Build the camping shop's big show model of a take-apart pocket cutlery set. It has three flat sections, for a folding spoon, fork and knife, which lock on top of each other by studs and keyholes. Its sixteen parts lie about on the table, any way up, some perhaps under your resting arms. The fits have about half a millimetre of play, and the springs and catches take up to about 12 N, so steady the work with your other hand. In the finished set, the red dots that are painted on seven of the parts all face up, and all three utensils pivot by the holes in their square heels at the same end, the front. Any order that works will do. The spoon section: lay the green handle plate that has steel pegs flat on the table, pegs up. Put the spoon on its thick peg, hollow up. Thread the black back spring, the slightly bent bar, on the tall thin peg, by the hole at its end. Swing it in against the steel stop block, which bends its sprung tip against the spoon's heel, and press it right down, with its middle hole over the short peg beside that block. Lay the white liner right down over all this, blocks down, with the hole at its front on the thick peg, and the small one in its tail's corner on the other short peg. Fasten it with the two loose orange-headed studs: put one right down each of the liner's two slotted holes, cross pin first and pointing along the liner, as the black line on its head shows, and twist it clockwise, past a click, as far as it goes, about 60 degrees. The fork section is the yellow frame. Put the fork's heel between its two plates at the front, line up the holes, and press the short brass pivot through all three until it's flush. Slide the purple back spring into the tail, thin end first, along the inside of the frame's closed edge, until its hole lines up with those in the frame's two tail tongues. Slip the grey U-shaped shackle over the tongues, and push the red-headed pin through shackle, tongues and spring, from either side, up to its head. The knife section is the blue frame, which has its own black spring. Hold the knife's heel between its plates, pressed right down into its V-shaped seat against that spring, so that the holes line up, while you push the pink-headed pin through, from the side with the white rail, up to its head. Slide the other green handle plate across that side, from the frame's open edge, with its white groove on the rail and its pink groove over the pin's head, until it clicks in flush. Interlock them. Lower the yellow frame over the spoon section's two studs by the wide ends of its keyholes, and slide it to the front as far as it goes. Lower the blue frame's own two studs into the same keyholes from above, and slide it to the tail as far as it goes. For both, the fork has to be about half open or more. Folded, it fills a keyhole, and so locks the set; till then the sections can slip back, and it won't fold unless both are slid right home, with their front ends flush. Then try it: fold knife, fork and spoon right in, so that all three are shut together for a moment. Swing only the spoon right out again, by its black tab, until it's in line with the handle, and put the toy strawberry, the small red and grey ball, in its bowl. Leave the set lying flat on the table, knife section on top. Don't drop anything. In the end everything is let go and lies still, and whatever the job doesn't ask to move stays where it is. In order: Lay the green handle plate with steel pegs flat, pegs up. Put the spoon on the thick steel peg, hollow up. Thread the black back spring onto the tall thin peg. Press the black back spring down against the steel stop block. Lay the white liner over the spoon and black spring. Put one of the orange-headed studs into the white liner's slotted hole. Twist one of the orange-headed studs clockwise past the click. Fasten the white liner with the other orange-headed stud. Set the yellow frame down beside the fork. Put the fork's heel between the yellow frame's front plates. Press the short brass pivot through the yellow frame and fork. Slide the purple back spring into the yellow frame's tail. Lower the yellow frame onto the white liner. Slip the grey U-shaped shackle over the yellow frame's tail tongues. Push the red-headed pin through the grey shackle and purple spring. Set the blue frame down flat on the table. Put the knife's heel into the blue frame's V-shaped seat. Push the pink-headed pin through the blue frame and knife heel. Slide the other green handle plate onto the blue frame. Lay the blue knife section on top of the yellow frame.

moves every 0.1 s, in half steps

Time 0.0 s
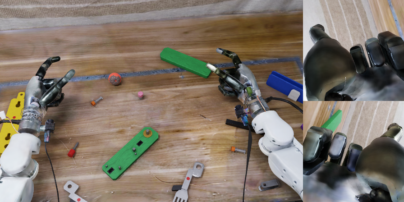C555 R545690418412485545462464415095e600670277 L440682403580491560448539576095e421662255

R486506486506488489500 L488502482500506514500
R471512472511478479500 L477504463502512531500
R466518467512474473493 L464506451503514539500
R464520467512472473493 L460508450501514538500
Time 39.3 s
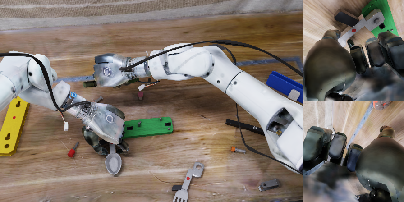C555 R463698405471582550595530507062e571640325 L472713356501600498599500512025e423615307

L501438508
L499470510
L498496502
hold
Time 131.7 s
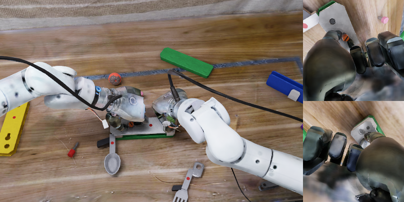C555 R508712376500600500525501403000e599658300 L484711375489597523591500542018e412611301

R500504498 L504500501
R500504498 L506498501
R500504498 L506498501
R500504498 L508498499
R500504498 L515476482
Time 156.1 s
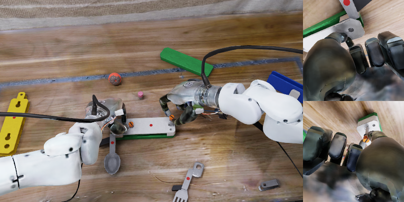C555 R513703376474596492546505411010e620632301 L480712378525596508470499596000e403626285

R498502500 L499506496
R502506500502500502492 L499506496
R504506503504502503492 L499504496
R504508501 L499504496
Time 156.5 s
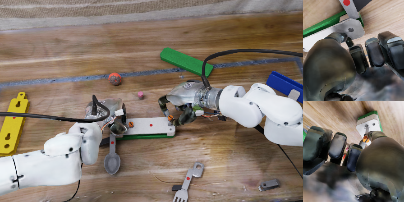C555 R512704376472596494546507411010e620632300 L480712378525596508470499596000e403626285

R504506501 L499506496
R502504500 L499506496
R502506500 L499504496
R502508500 L499504496
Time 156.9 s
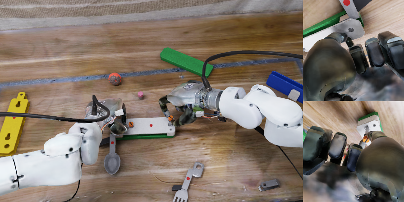C555 R512704376472596494546508411010e620633300 L480712378525596508470499596000e403626285

R502510498 L499506496
R502510498 L498506498
R503508496 L499506496
R503508496 L499506496
R504508497 L499504496
R504508497 L499504496
R503508496 L499506496
R504508497 L499506496
R504508497 L499506496
R504508497 L499504496
R504508497 L499504496
R504508497 L499504496
R503508496 L499504496
R503508496 L499504496
R504502497 L499504496
R504494497 L499504496
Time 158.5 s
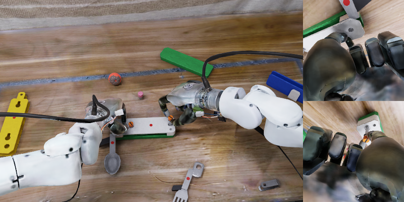C555 R512704377472596495546508411010e620633300 L480712378525596509470499595000e403627285

R503496496 L498504498
R502496500 L498504498
R501498504 L498504498
R501498504 L498504498
R501500504 L498504498
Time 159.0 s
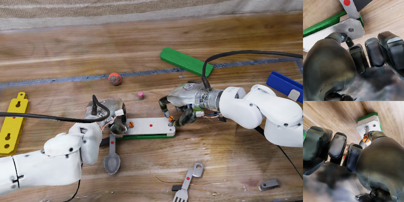C555 R513704376472596494546508411010e620633300 L480712378525596508470499595000e403627285

R502502502 L498504498
R502504502 L498504498
R502506502 L498504498
R502508500 L498504498
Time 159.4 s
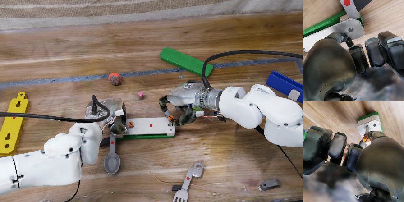C555 R512704377472596494546508411010e620633300 L480712378525596508470499595000e403627285

R502510500 L498504498
R502510498 L500504498
R504510499 L500504498
R504510497 L500504498
R504510497 L500504498
R504510497 L500504498
R504510497 L500504498
R504510497 L500504498
R504510497 L500504498
R504510497 L500504498
R504510497 L500504498
R504510497 L500504498
R504510497 L500504498
R504510497 L500504498
R504502497 L500504498
R504494497 L500504498
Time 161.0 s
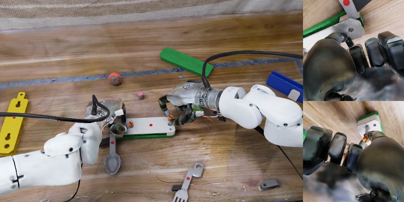C555 R512704377472596495546508411010e620633300 L480712378525596508470499595000e403627285

R504496497 L500504498
R502496500 L500504498
R501498504 L500504498
R501498504502502500492 L500504498
R501500504 L500504498
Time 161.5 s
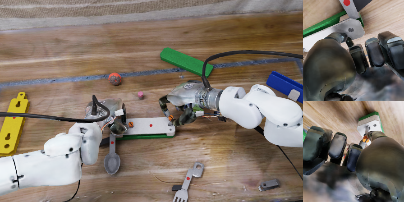C555 R512704377472596495545508411010e620633300 L480712378525596508470499595000e403627285

R500502500 L500504498
R500504498 L498504498
R500506498 L500504498
R502506498 L500504498
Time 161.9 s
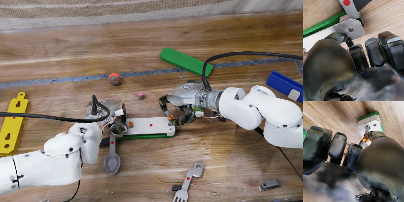C555 R512705377472596495545509411010e620633300 L480712378525596508470499595000e403627285

R504506497 L500504498
R504506499 L500504498
R504504501 L500504498
R504504501 L500504498
